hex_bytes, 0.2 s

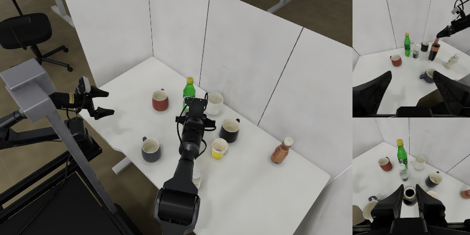R 79 748 585, 11 65 75, 99 0 -14, 28. L -275 735 646, 83 45 32, 37 -3 -93, 100. Camera 1010, 0 79 61, 100 0 0

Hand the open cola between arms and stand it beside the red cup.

93176971994480E703BF692298D9EF6598918E00C8
